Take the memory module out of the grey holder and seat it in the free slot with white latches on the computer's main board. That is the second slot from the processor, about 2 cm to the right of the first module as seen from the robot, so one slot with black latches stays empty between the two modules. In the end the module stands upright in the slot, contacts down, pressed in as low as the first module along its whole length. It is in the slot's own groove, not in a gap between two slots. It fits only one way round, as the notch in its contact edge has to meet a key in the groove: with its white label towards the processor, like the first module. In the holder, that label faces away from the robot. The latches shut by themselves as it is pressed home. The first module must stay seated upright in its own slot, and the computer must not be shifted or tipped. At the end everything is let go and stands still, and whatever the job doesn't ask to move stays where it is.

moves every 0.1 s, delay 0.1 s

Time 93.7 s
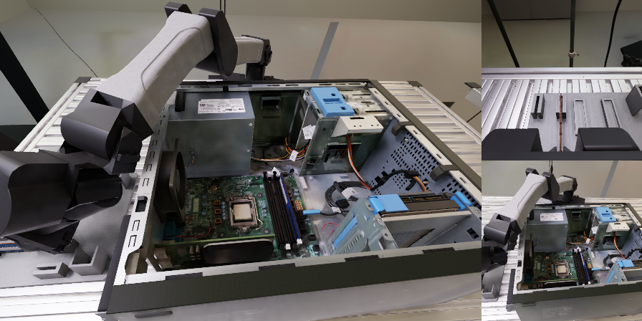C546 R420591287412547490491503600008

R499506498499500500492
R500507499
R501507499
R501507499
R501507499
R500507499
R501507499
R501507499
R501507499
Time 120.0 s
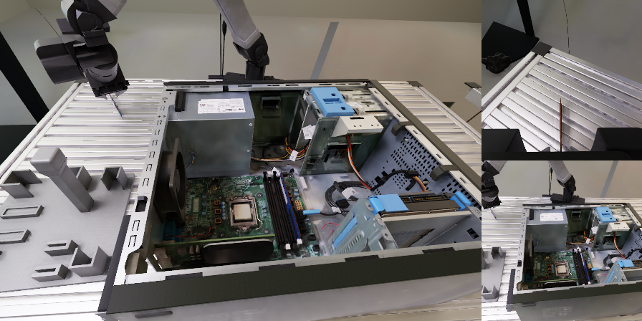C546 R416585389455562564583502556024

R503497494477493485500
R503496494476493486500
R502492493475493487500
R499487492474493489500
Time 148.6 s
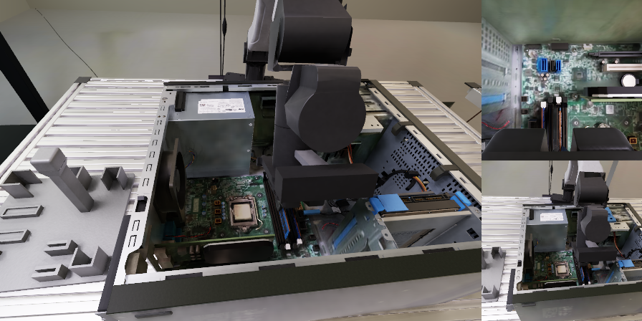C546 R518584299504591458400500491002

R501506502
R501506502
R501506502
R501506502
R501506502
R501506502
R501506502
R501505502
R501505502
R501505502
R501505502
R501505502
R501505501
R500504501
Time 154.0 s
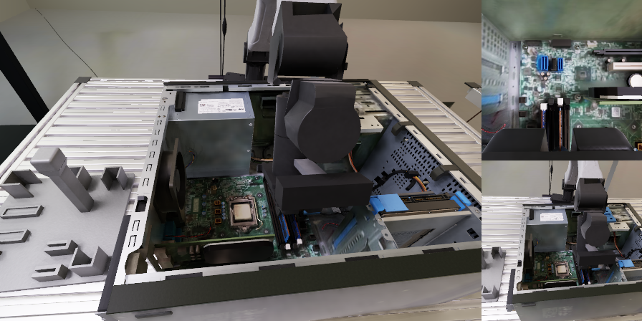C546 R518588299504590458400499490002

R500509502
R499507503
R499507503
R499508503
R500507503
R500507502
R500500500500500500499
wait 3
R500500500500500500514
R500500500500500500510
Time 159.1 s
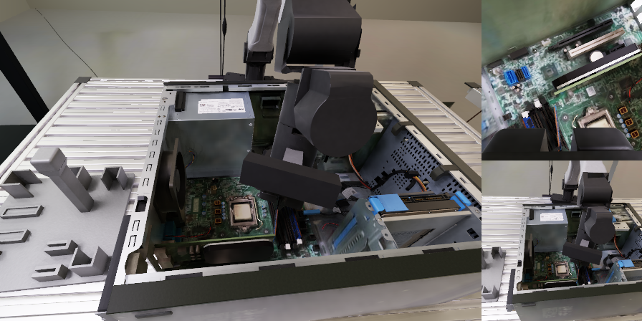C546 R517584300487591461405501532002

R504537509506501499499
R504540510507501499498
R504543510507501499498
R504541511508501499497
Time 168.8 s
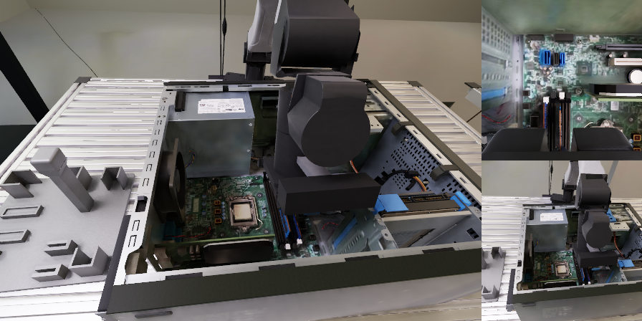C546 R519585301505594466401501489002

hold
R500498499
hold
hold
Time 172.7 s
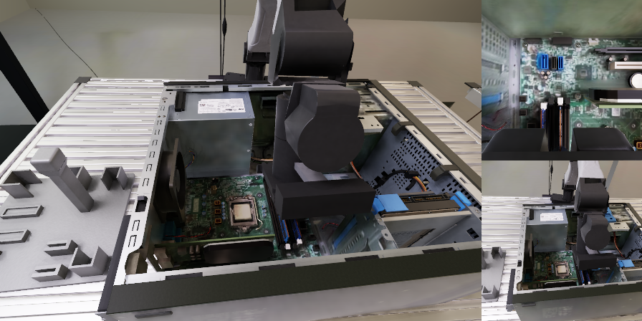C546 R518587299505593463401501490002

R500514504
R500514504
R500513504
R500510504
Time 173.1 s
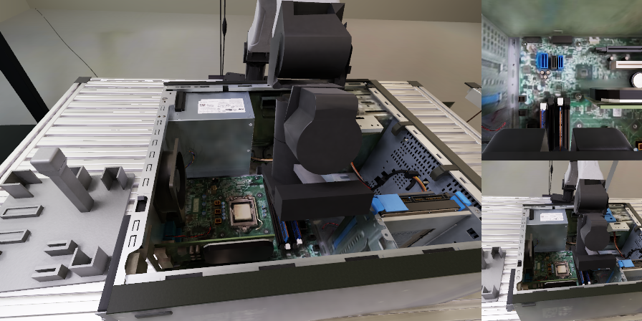C546 R518588299505593463401501490002

R500500500500500500499
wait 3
R500499501
R500498501
R500498501501500500514
R500498501501500500511
R500498501501500500510
R500497501501500500495
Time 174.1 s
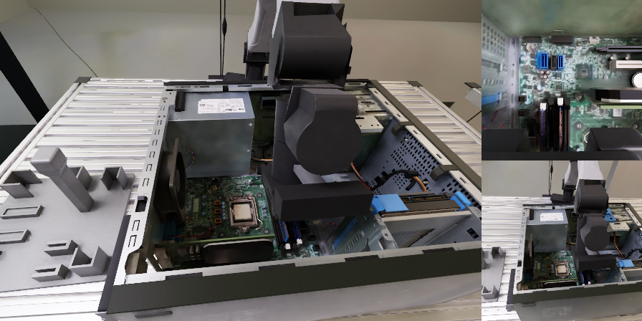C546 R518588299505593463401501490013

R500497501
R500497501
R500497501
R500497501
R500497501
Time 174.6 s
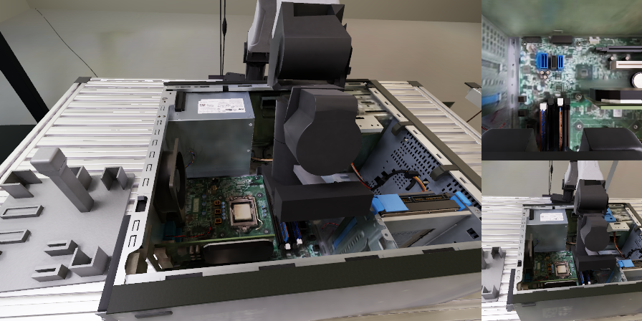C546 R518588299505593463401501490012

R500498502
R500500503
R500501503
R500501502
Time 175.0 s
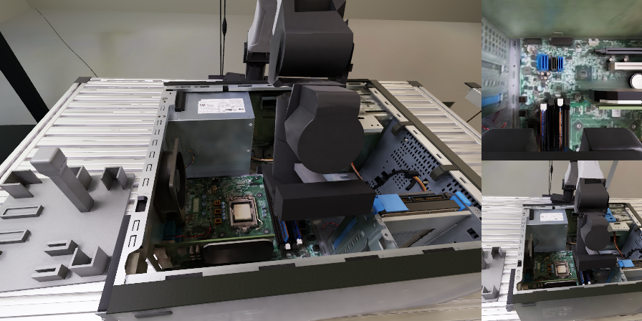C546 R518587299505593463401501490012

hold
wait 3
R500494500
R500488500
R500483501
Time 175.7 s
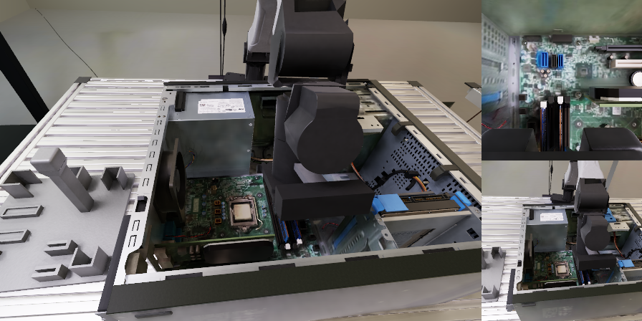C546 R518587300505593464401501490012

R500480501
R500479504
R499476505
R500478503
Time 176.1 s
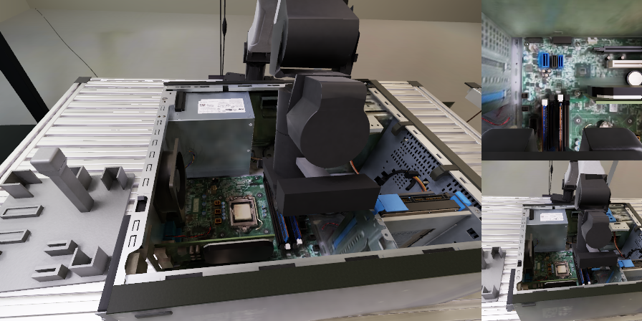C546 R518584300505594466401501490012

R500479501
R500480499496500500500
R500481498496500500500
R500481498495500500500
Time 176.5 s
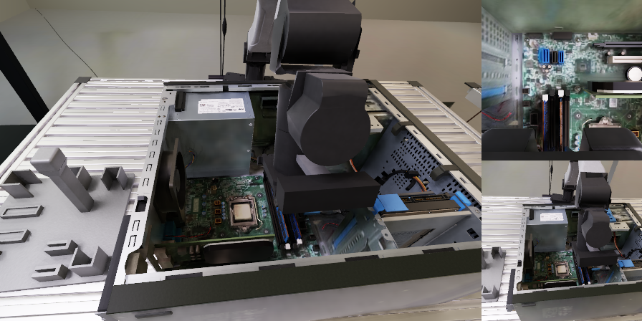C546 R518584301504594467401501490012

R500481497495500500500
R500481497495500500500
R500484498496500500500
R500490499
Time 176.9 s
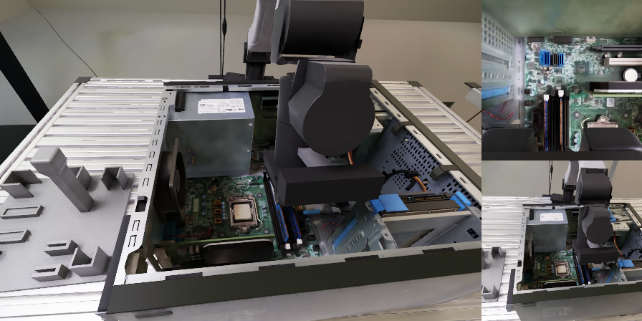C546 R518580301505594465401501490012

hold
R500504500
R500504501
R500504500
R500504501
R500504501
R500504500
R500504500
R500504500
R500504500
R500504500
R500504500
R500503500
R500503500
R500503500
R500503500
R500503501502507500488
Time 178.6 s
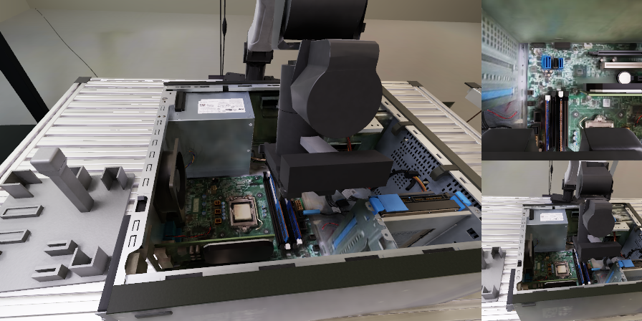C546 R518578301505593463401501490012

R500503501502514500488
R500502501503520500500
R500500502503523500500
R500500502503525500500
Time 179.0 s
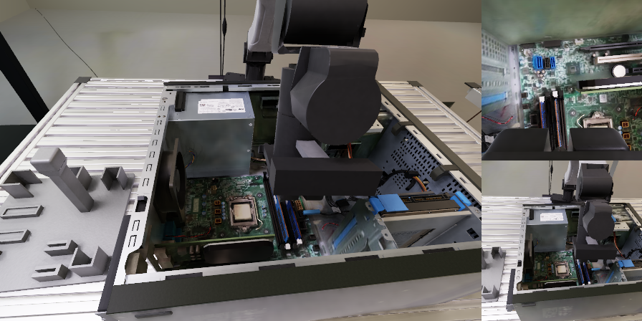C546 R517579301500593465400501502000

R500500503504526500500
R502501504504526499500
R503501504504526499500
R504501506504526499500
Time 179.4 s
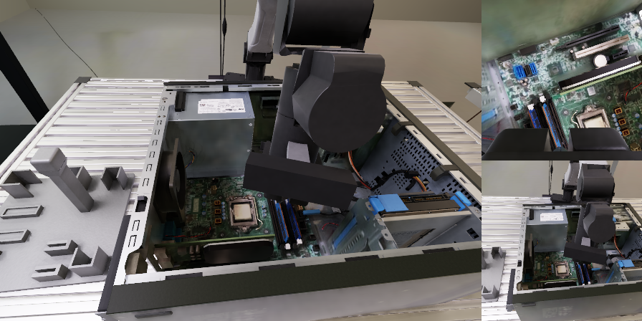C546 R516579300492594468404501526000

R504501505504526499500
R505502506504526499500
R505503506504526499500
R505504506504526498500
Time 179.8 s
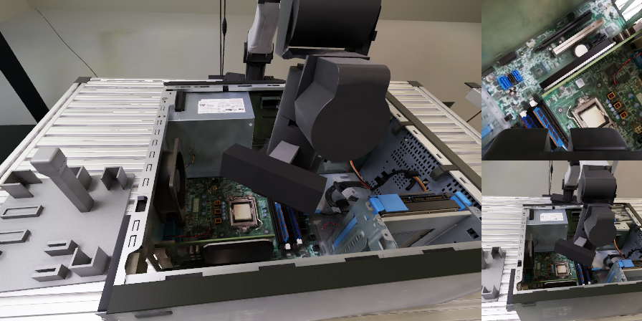C546 R516579301485595474415500552000

R505504506504526498500
R505503505503518499500
R504502504502511500500
R504501503501506500500
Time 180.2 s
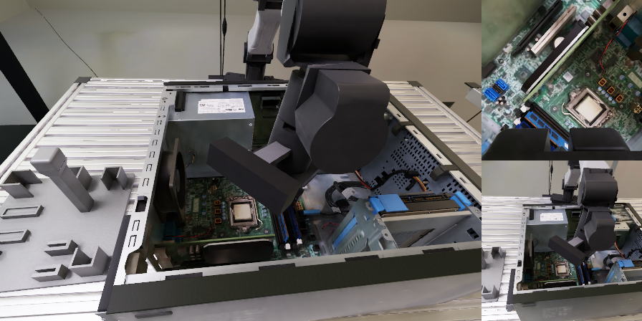C546 R517580302482596480426500567000

R504500502501503500500
R504500501
R504500501
R504501501
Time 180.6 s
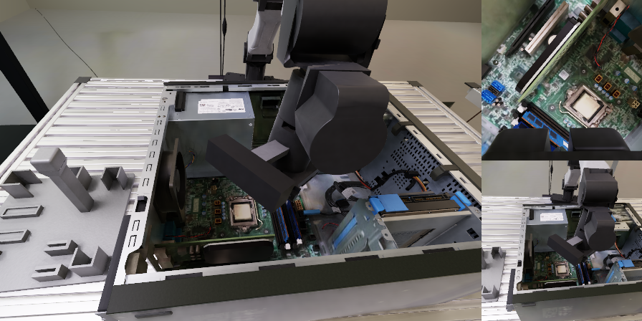C546 R517580303481596481428499570000

R503501501
hold
hold
hold
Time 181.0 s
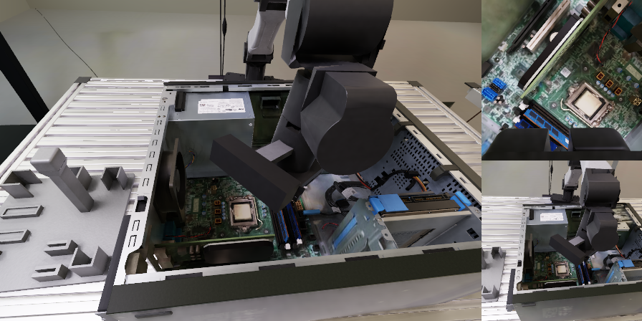C546 R518580303481596482428499570000

hold
R499503500
R499506500
R500509500
R500512500
R500515500
R500516498
R500515496
R500515494
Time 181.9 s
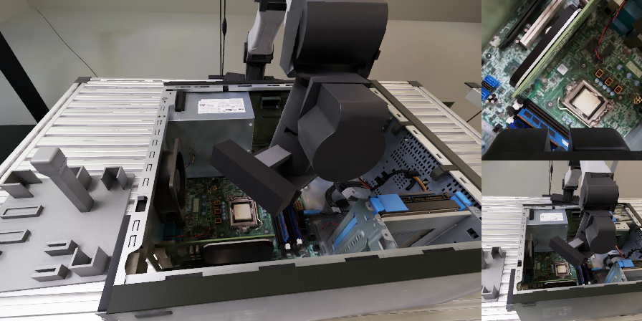C546 R518582304481597484428497570000

R500516494
R500518495
R500521495
R500523495
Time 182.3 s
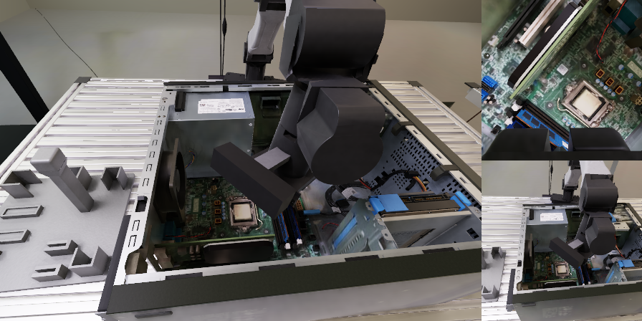C546 R518583304481597484428497570000

R501525494
R501527495
R501527495
R500530495
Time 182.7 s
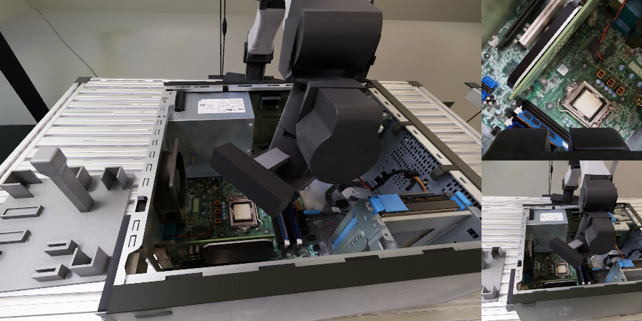C546 R518583304481597483428498570000

R501533495
R501533495
R501532495
R501533495
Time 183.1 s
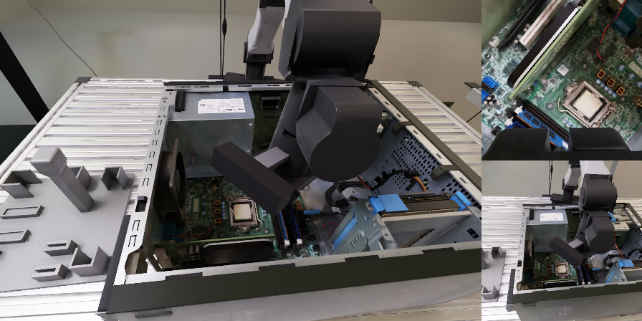C546 R518583304481596482428499570000

R501533495
R501533495
R500532495
R501533495
R501532495
R500533495
R501535495
R500537495
R501539495
R501541495
R500543495
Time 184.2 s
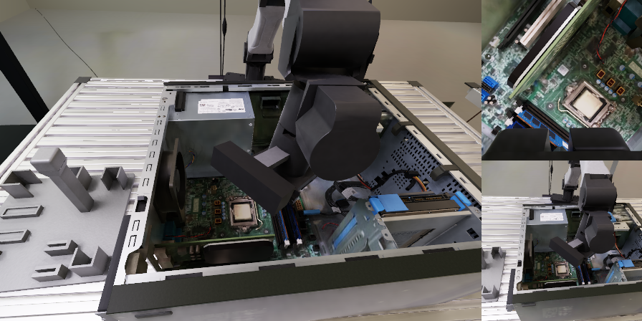C546 R518583304481596481428499570000

R500545495
R500548495
R500550495
R500550495
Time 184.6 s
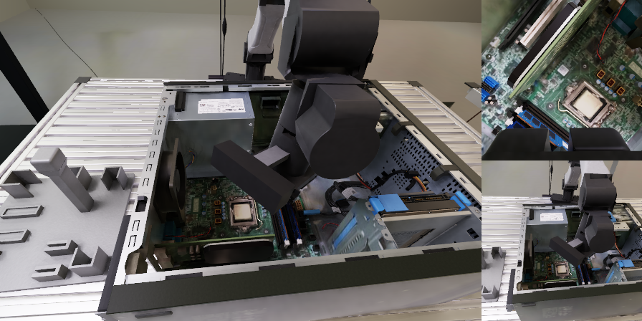C546 R518583304481596481428500570000

R500500500500500500500
hold
R500501500
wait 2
R500490500
R500478500
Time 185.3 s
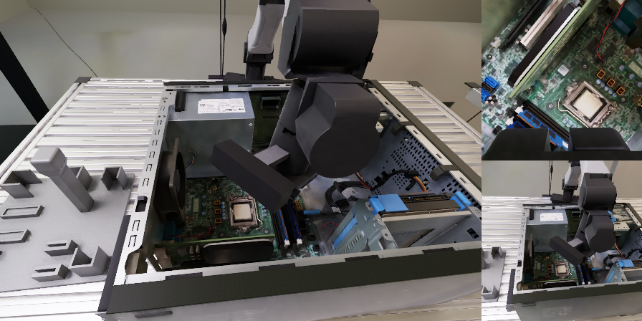C546 R518583304481596481428500570000

R498462504499495501500
R497450510498489502500
R495448519497482503500
R493441523495477504500
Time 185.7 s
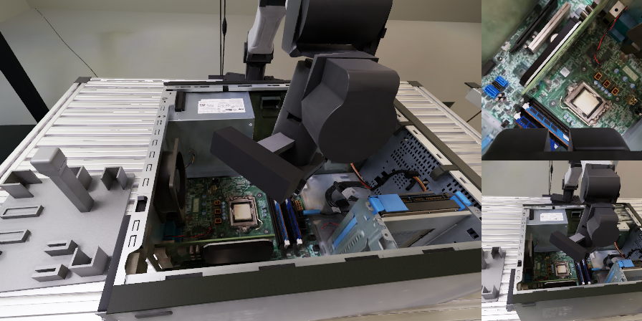C546 R517577304481596480426499567000

R492433523491473504500
R492435524490471503500
R492443525491470503521
R494449524492470502521
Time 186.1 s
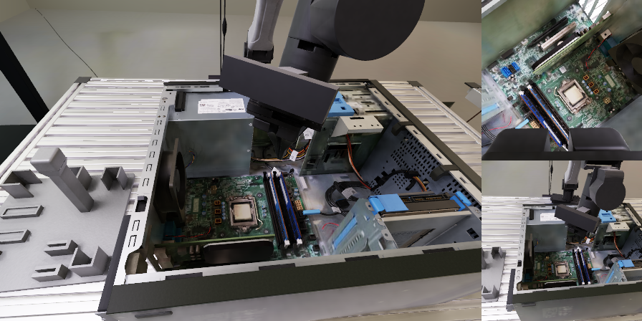C546 R515560310482594471412498548002

R495451522491469501539
R494451521491469500519
R492450522490469499532
R492449523490469499518
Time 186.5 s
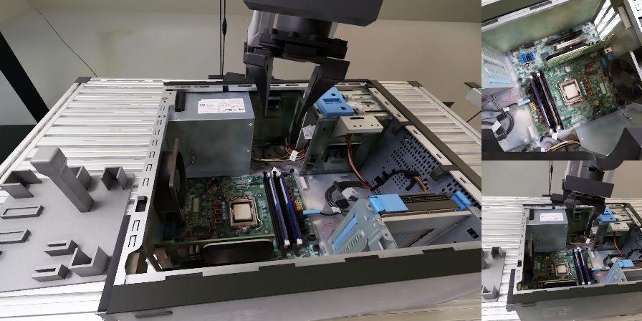C546 R514548316489591461403498523049

R494457523492473499521
R497464523494476499508
R500475517496483498506
R502481512496489498500
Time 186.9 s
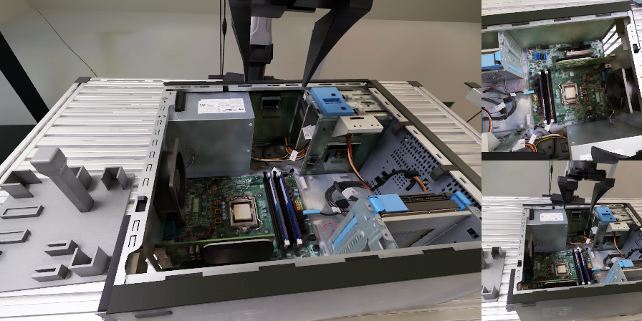C546 R511538320498589454400498501075

R502483508496493498500
R502482507495495498500
R502482507495496498500
R501482506495497498500
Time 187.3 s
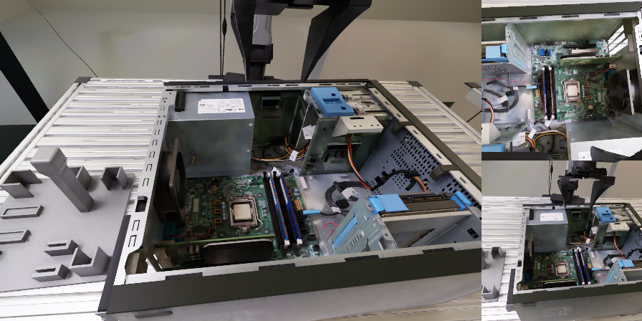C546 R511538321501589455400499496074

R500484505495497499500
R500489504496498499500
R500495501
hold
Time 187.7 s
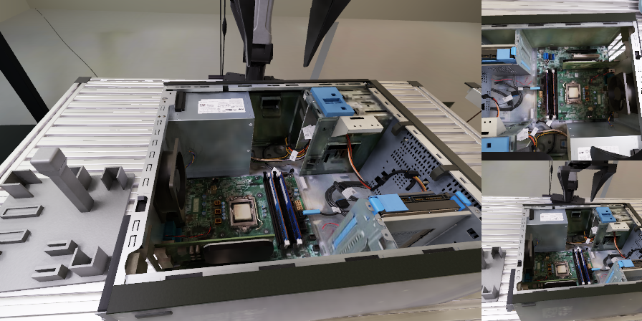C546 R512533323503587451400500493074

R500504498
R499504498
R499504498
R499504498
R500504498
R500504498
R500504498
R500504499
R500504499
R500504499
R500504499
R500504499
R500504499
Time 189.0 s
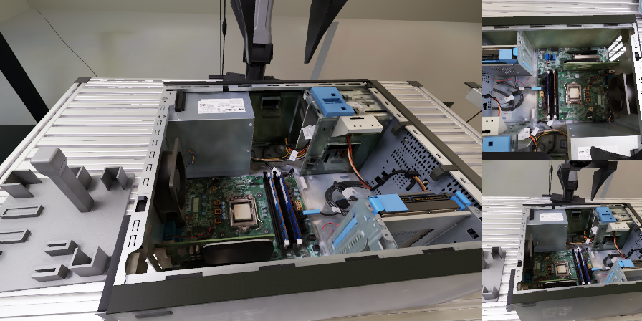C546 R512532323504587450400500493074

R500503498
R500502498
R500500498
hold
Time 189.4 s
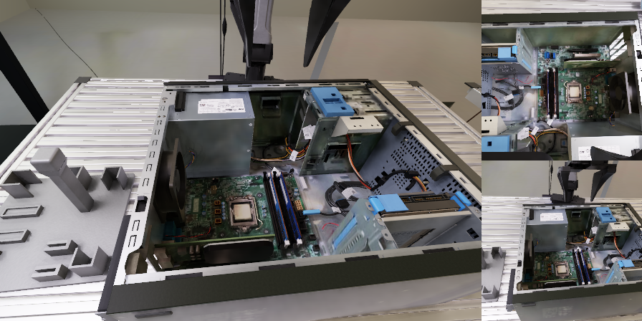C546 R512533323504587451400500493074

R500499498
hold
hold
hold
hold
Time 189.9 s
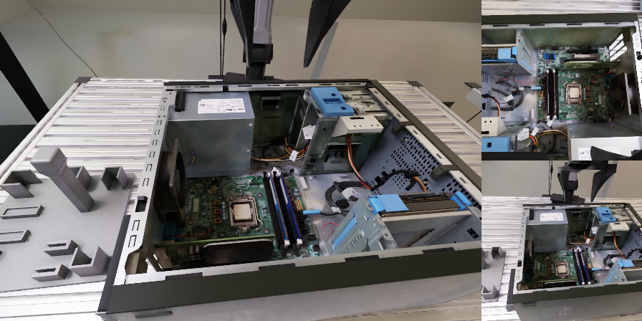C546 R512533322504587451400500493074

hold
hold
hold
hold
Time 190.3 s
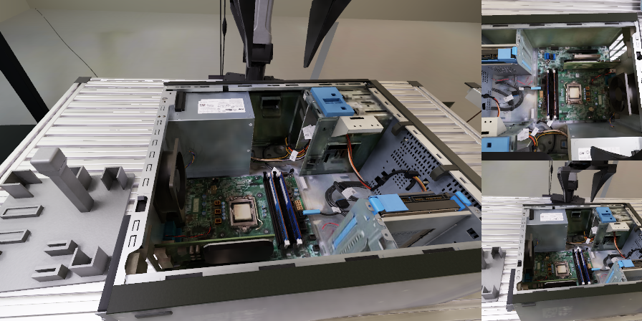C546 R512533322504587451400500493074

hold
hold
hold
hold
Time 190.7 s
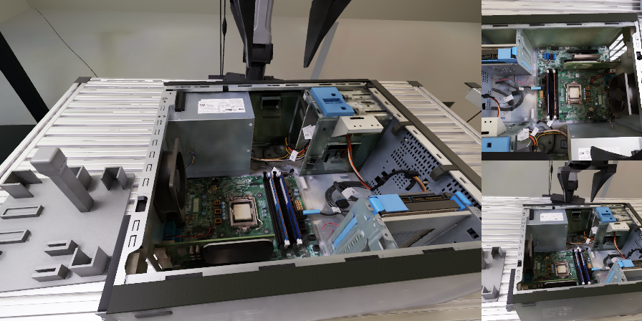C546 R512533322504587451400500493074

hold
hold
hold
hold
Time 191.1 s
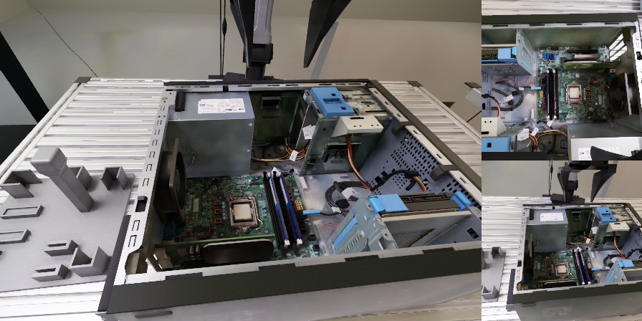C546 R512533322504587451400500493074

done
